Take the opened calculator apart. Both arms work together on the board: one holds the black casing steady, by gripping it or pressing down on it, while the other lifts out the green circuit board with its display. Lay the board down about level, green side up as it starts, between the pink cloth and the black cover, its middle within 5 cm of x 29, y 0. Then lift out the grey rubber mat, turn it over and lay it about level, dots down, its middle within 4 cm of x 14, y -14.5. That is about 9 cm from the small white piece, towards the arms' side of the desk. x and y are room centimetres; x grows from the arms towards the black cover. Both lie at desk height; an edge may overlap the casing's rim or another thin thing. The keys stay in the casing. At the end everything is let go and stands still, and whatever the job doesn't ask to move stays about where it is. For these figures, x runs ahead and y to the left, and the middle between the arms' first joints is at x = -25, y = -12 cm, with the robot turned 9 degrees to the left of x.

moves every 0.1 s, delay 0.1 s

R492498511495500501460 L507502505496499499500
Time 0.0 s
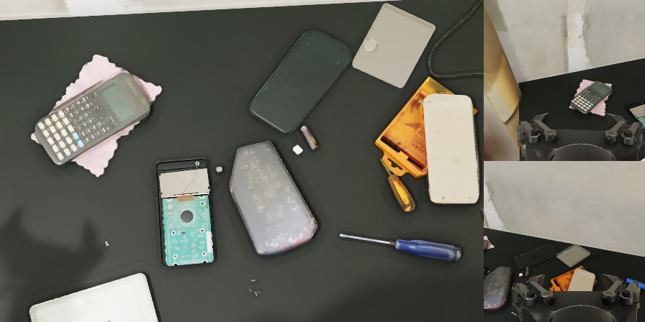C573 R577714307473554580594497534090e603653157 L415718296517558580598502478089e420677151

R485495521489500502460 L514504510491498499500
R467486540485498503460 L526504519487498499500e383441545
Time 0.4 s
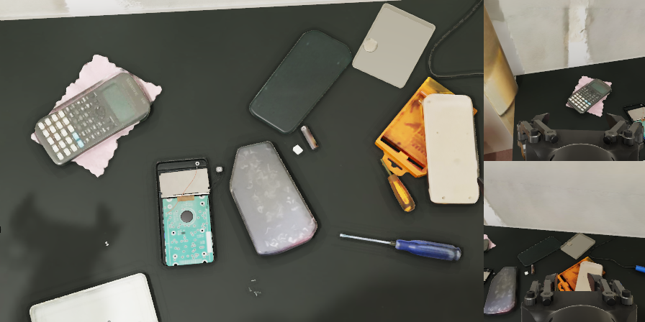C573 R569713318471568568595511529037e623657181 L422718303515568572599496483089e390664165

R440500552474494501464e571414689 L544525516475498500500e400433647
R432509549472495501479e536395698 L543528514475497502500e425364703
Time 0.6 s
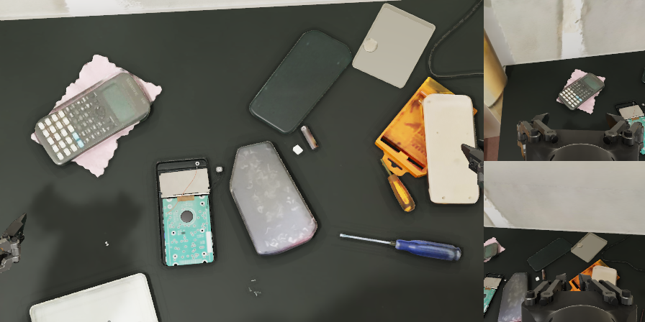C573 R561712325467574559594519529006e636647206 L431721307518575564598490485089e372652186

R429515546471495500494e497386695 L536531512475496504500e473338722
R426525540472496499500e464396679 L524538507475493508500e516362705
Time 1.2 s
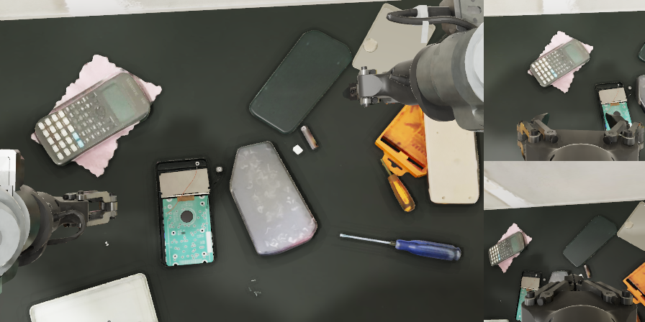C573 R523725342461589521591536519000e620613280 L452738312509594534600491497089e377612267

R442544498490498501500 L532528506494496502500
R445545494491498501500 L531530501495496502500
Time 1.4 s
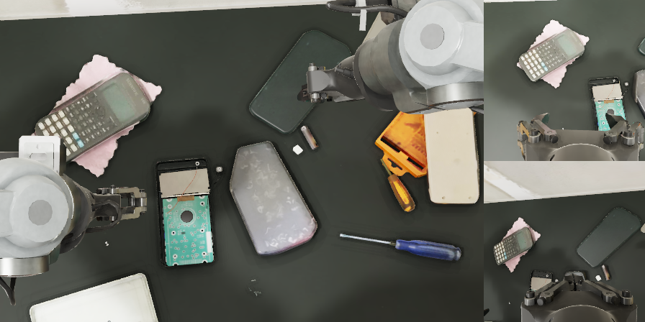C573 R512734342460590515591538517000e609615292 L459744313507595529600493501089e385615278

R444545493494498502500 L530531500496497503500
R446547488495498502500e462544529 L528532497497497503500
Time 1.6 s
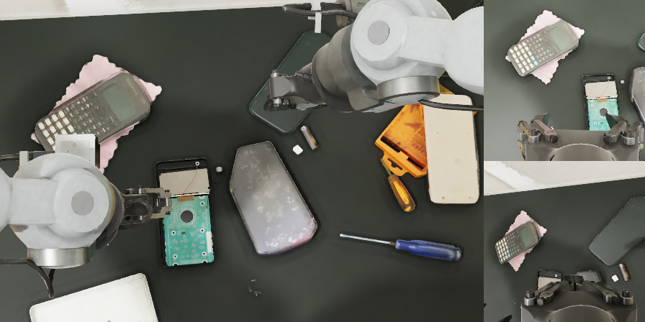C573 R501742342458590511590540516000e600621299 L465750312504596526600495503089e392620286

R447548484495499502500e465551523 L528532496499496503500e529540524
R451544483496500502500 L525530494499496503500e524541517
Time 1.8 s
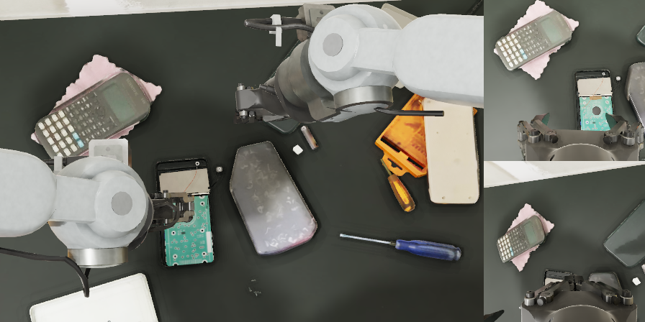C573 R491751339457590508590542515000e593629304 L470756312501597526600498506089e398627292

R456541483497499501500 L524528493500497502500
R467531486e478537506 L517521496501498502500
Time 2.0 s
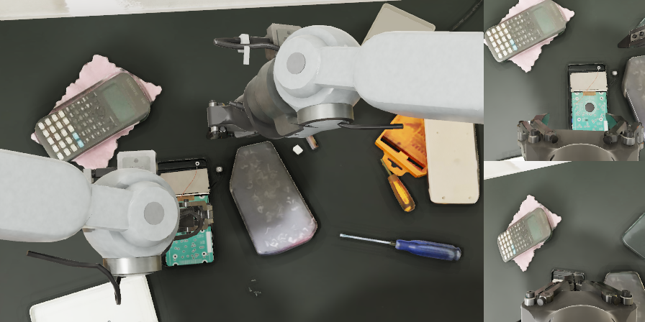C573 R483759337456590507589542514000e587637307 L475762311499597526600499509089e403634295

R475523489498499501500e487535501 L512516495500498502500
R486513493 L506508499
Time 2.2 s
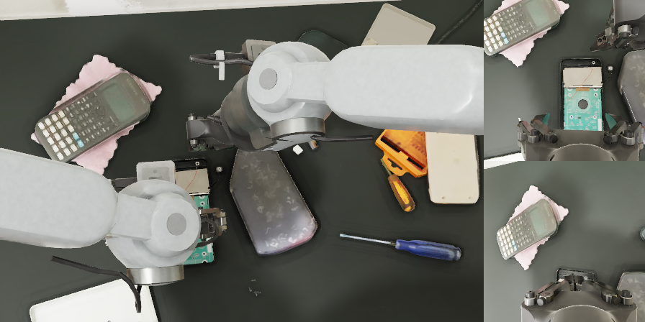C573 R478764334456590505589543514000e583642307 L477765309497597526600500510089e407638297

R495505497 L503503500
hold
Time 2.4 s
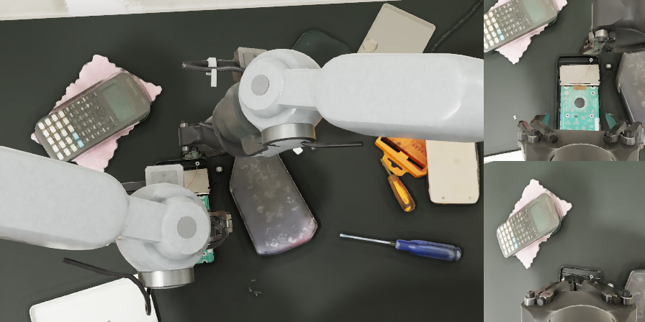C573 R477765334455589505589544514000e583645307 L478766309497597526599501510089e408639298

hold
hold
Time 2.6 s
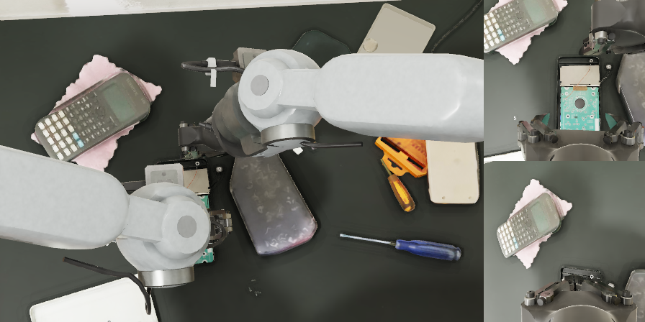C573 R477765334455589505589544514000e583645307 L478766309497597526599501510089e408639298

R500503500 L500502501
R500505500 L500504502
R500507499 L501505502
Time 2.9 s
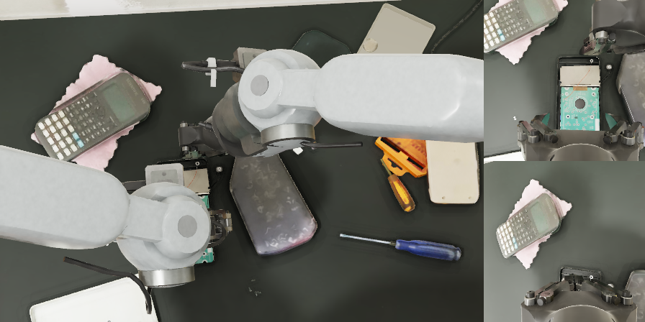C573 R477766334456589505589543514000e582645307 L478767310497597526599501511089e408639298

R500507498e504515495 L501506502
R501508498e506517494 L501506502
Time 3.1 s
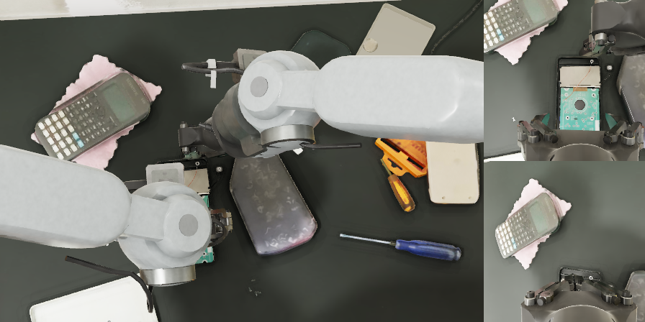C573 R477767334456590505589543515000e583647307 L478768310497597526599501511089e409640298

R501507498 L500506502
R502507500 L500506502
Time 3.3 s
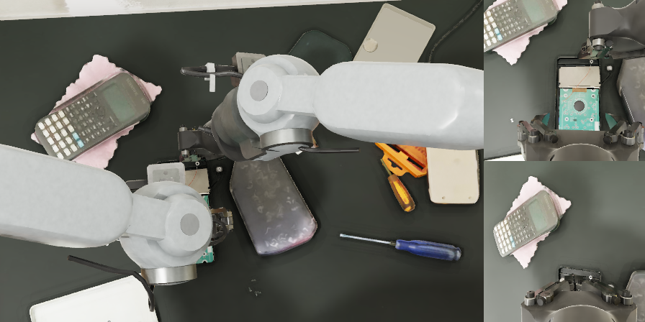C573 R477768333456589505589543514000e583650306 L478769311497597526599500511089e409641298

R501506500 L500506502
R501507499e503511496 L500506502
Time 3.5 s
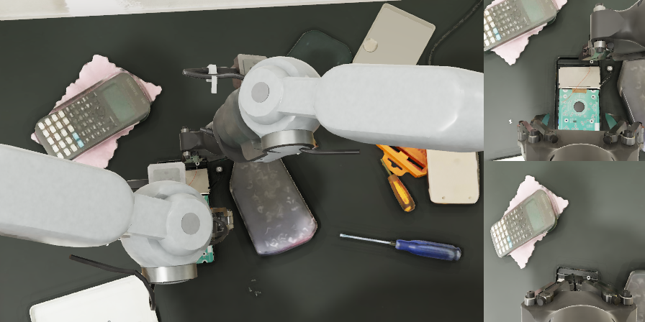C573 R477769334456589505589543514000e584651306 L479770311497597526599501511089e410641298

R500505499e504511496 L500504501
R501505499 L500505500
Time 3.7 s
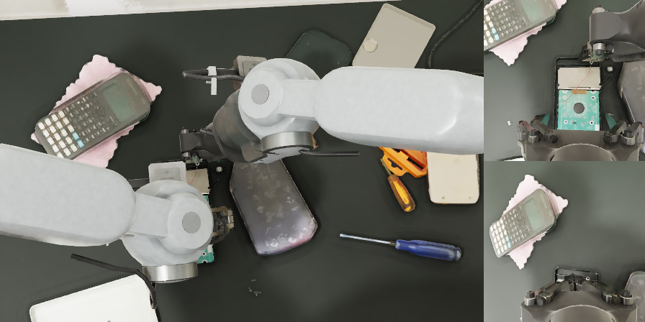C573 R477770333456589505589543514000e584653305 L478771311497597526599501511089e410642298

R501505500 L500506499
R501506500 L499507499
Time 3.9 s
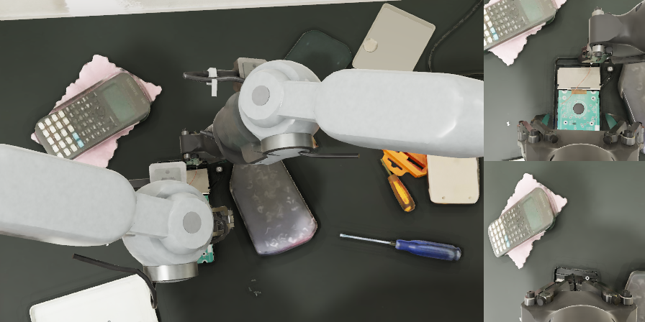C573 R477771333456589505589543514000e584654305 L479772311497597526599501511089e410643298

R500506500 L500506500e505499503
R500506500 L500506500e506498503
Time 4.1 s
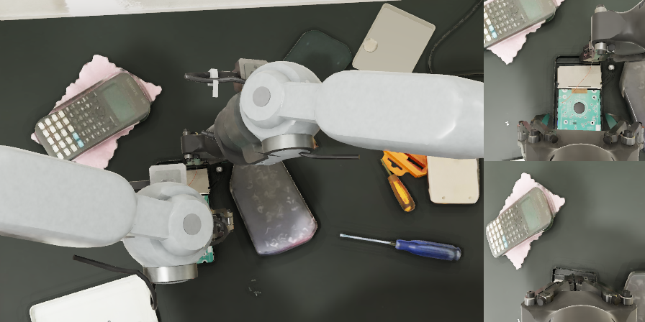C573 R477772334456589505589543514000e584654305 L479773311497597525599500511089e411643298

R500504499e501508497 L499504501
R500503499e502508497 L499503501
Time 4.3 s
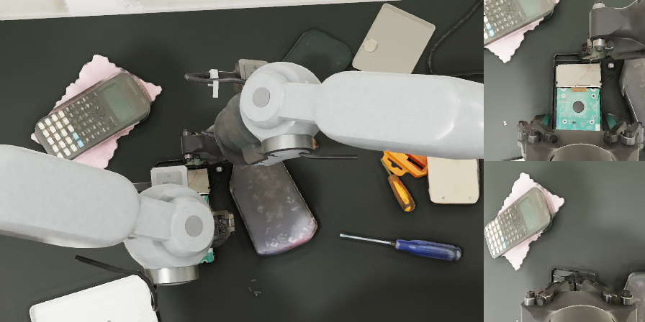C573 R477773333456590505589543515000e584655304 L479774311497597525599501511089e412643299

L500503501
L500503500
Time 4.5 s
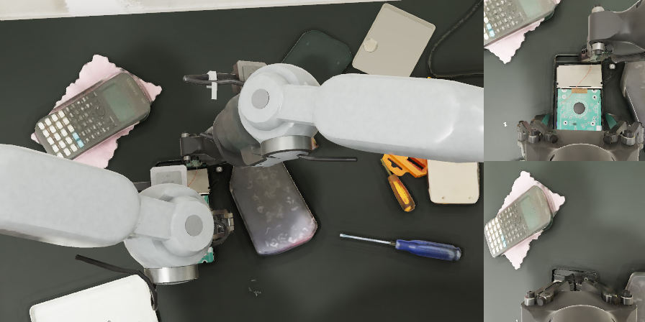C573 R477773333455589505589544514000e584656304 L479774311497597526599501511089e412643299

L499502500
L500502499
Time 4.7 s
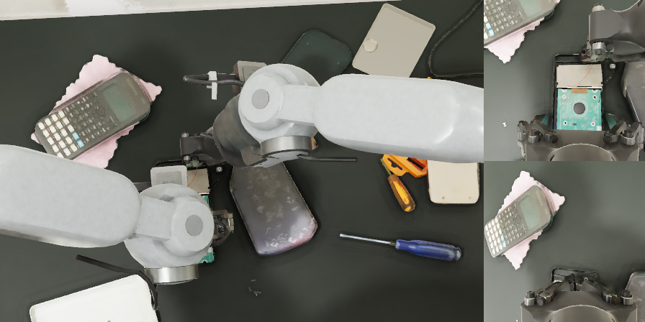C573 R477773333455589505589544514000e584657304 L479775311497597526599501511089e412643299

L500502500
L500503500
L500500500
hold
L500499500
L500498499
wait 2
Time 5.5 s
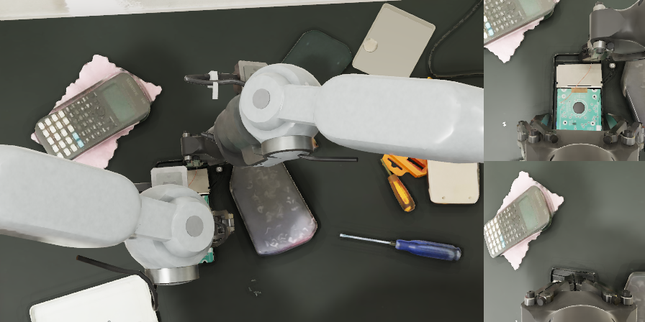C573 R477773333455589505589544514000e584657304 L479775311497597525599501511090e412643299

R500502500
hold
hold
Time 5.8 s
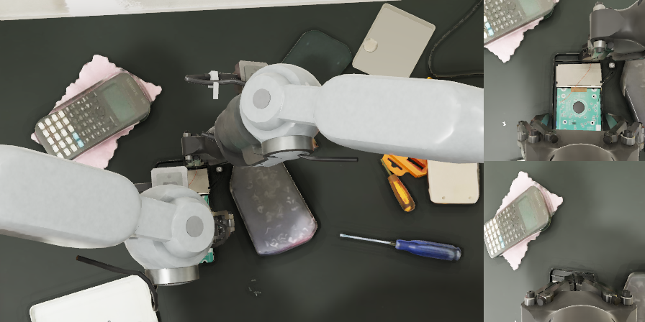C573 R477774333456590505589543514000e584657304 L479774311497597526599501510090e412643299

hold
hold
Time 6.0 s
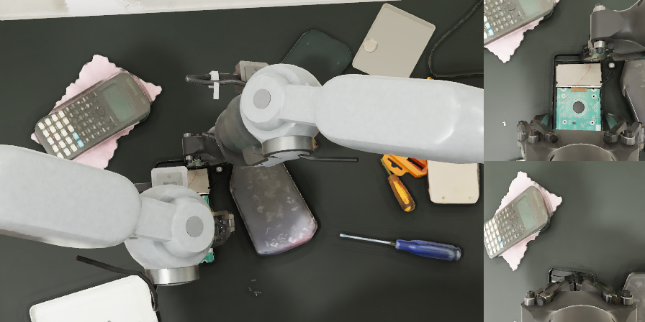C573 R477774333456589505589543514000e584657304 L479774311497597526599501510090e412643299

R499501499
R499503499
R499504499
R500504499
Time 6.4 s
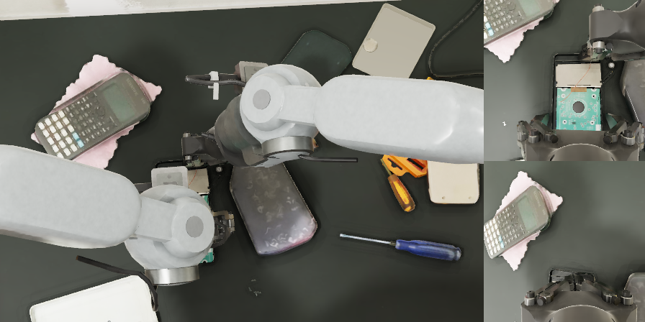C573 R477774334455589505589544514000e584657304 L479774311497597526599501510090e412643299

R501504499
R502503499
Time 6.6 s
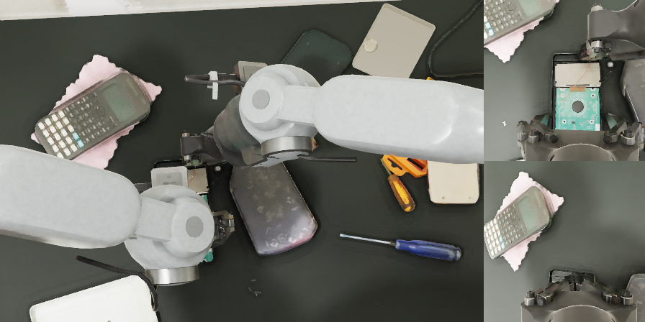C573 R476774334455589505589544514000e584657304 L479774311497597526599501510090e412643299

R502503498
R502503498
R502503498
R502503498
R502503498
R502503498 L499496501
R502502498 L499492501
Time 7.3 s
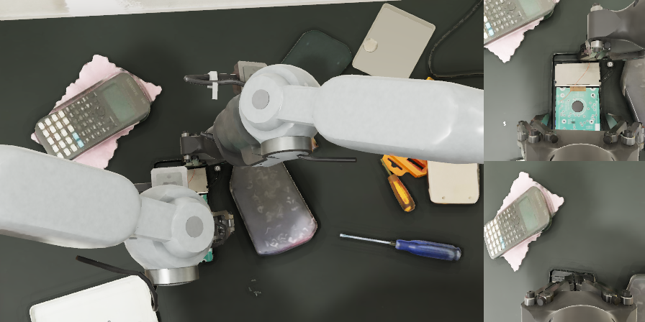C573 R476774334455589505589544514000e584657304 L478774311497597526599501511090e412642299

R502502498 L500493500
R502502498 L502496499
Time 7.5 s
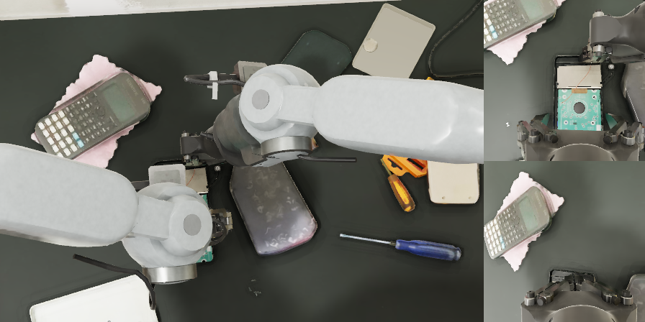C573 R476774334455589505589544514000e584657304 L478772311496597526599501511090e411642299

R502501499 L501498499
R502501499
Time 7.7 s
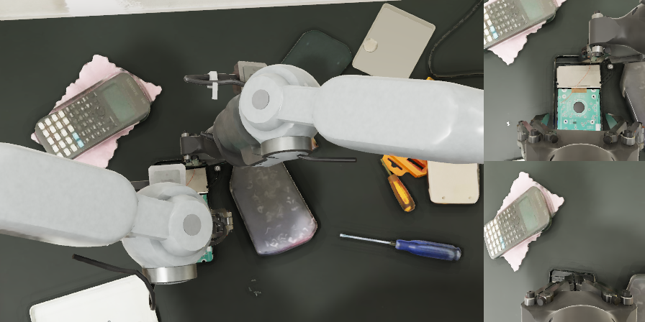C573 R476774334455589505589544514000e584657304 L478772311497597526599501511090e411641299

R502501499 L501500500500500500468
R502501499 L501500500500500500468
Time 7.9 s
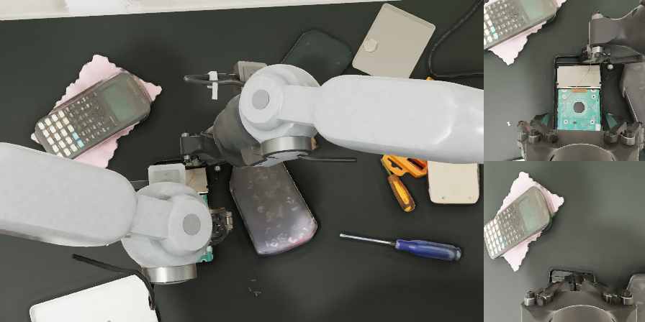C573 R476774334455589505589544514000e584657304 L478772311496597526599501511080e411641299

R502501499 L501500500500500500478
R502501499 L501500500500500500493
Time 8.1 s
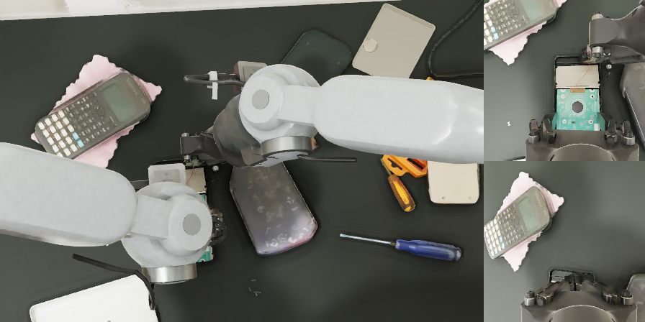C573 R476774334455589505589544514000e584657304 L478772311496597526599501511065e411641299

R502501499 L501500500500500500493
R502501499 L501500500500500500493
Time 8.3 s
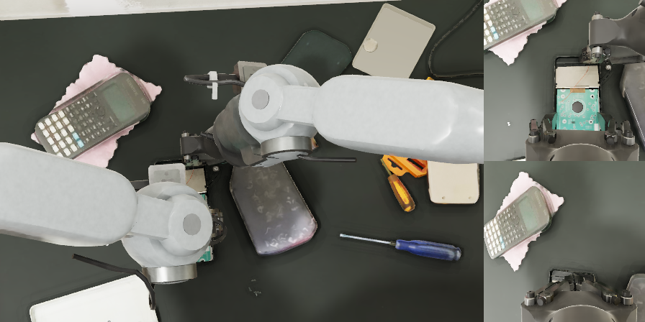C573 R476774334455589505589544514000e584657304 L478772311496597526599501511065e411641299

R502501499
R501501499 L500500500500500500504
R501501499 L500500500500500500490
R501501499
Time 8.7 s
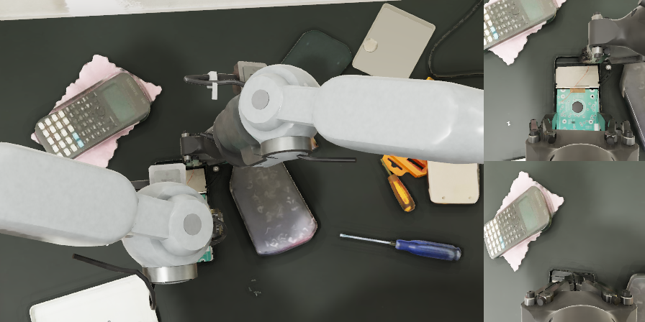C573 R476774334455589505589544514000e584657304 L478772311496597526599501511065e411641299

R501501499 L500500500500500500504
R501501499
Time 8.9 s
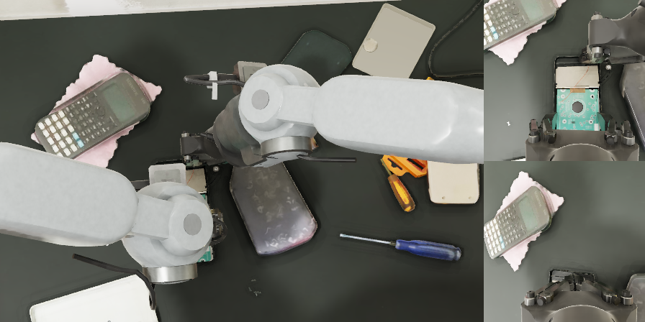C573 R476774334455589505589544514000e584657304 L478772311496597526599501511065e411641299

R501501499
R501501499 L500500500500500500490
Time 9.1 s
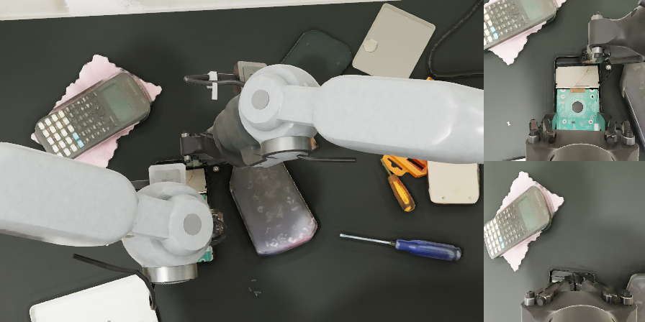C573 R476774334455589505589544514000e584657304 L478772311496597526599501511065e411641299

R501501499 L500498500
R501501499 L500496500500500500504
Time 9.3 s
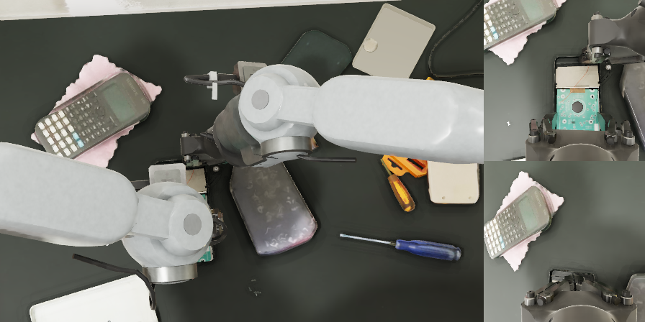C573 R476774334455589505589544514000e584657304 L478772311496597526599501511065e411641299

R501501499 L500489500
R501501499 L500482500
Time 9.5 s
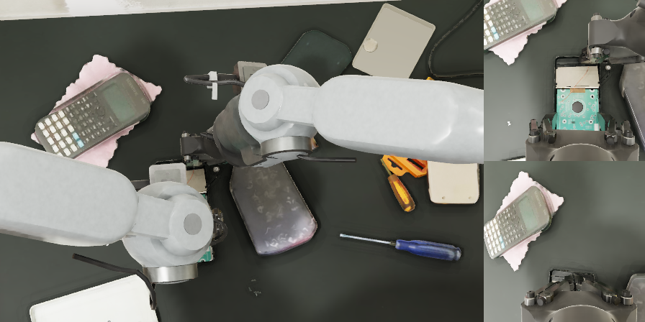C573 R476774334455589505589544514000e584657304 L478770311496597526599501511065e411640299

L500476501500500500490
L500474500
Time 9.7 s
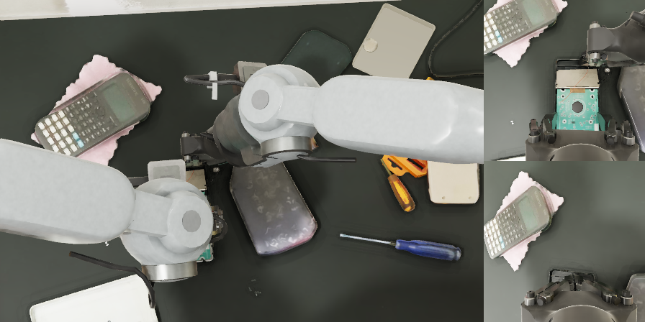C573 R476774334455589505589544514000e584657304 L478766311496597526599501511065e410637299

L501475500500500499504e486492493
L500478499e485497492
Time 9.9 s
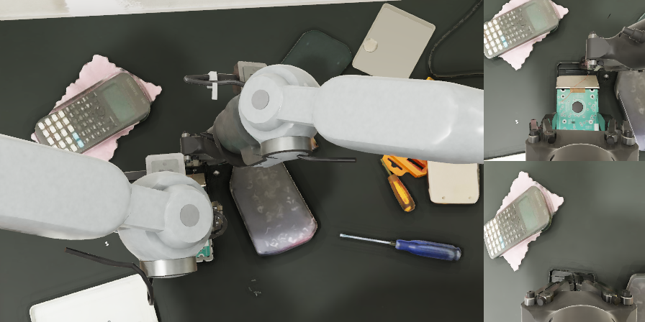C573 R476774334455589505589544514000e584657304 L478760312496597526599501511065e407635297

L501488499
L501496500500501500490
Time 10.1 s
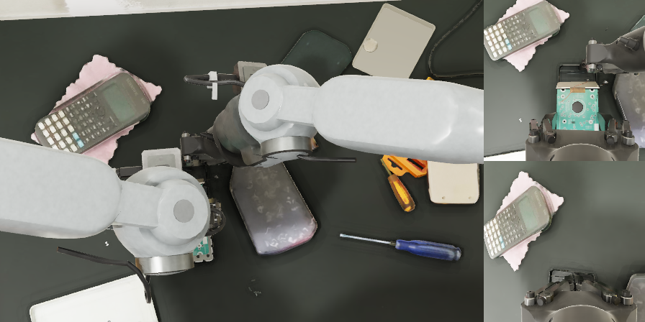C573 R476774334455589505589544514000e584657304 L478758311497597526599500511065e405635296

L499499500
L499499500500500500504
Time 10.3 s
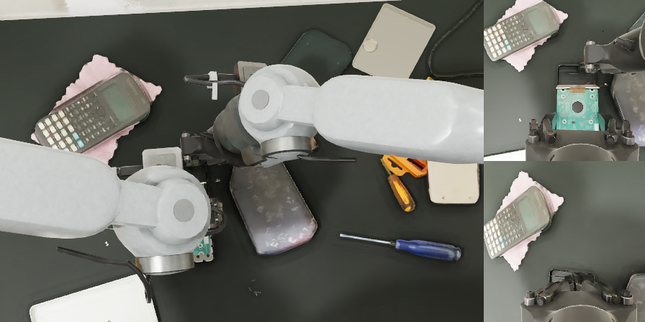C573 R476774334455589505589544514000e584657304 L478758311497597525599501511065e405634296

hold
hold
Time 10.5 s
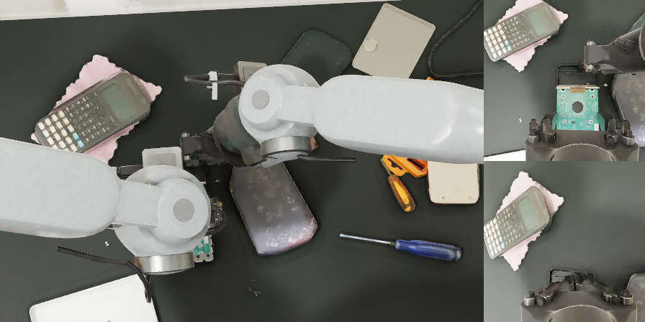C573 R476774334455589505589544514000e584657304 L478758311497597525599501511065e405634296

L499500500500500500490
hold
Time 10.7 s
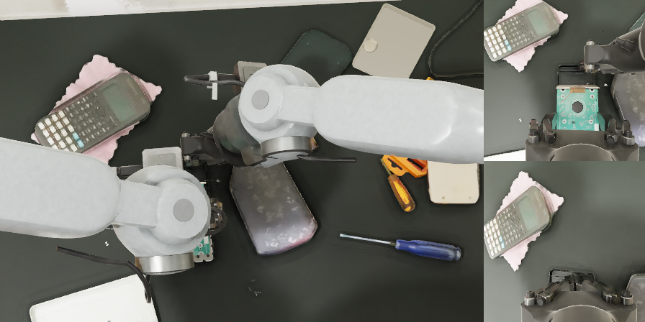C573 R476774334455589505589544514000e584657304 L478757311497597525599501511065e405634296

R504495499 L500500500500500500504
R506488500
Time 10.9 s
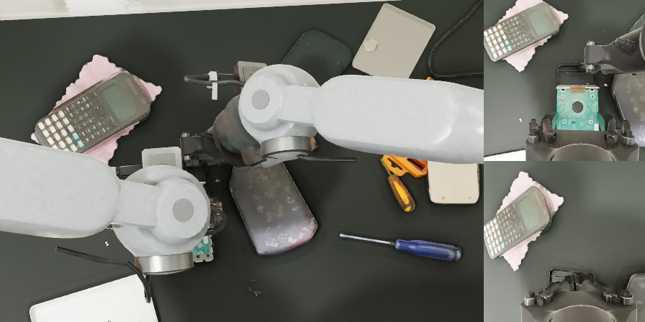C573 R477774333456590505589543514000e584657304 L478757311497597525599501511065e405634296

R510477502 L500500500500500500490
R512468505501499501500
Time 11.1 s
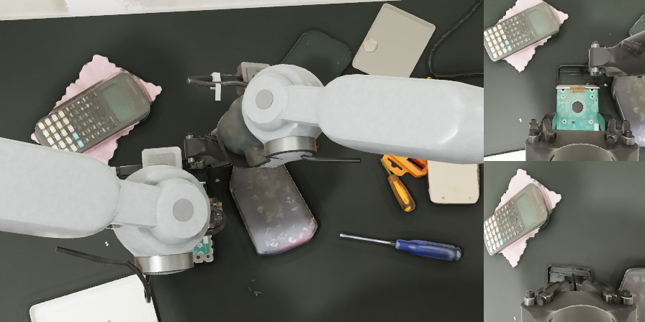C573 R479771332456590504589543514000e587654303 L478757311497597525599501511065e405634296

R527468503504496499500 L500500500500500500504e496507497
R541471501506493497500 Le495508497
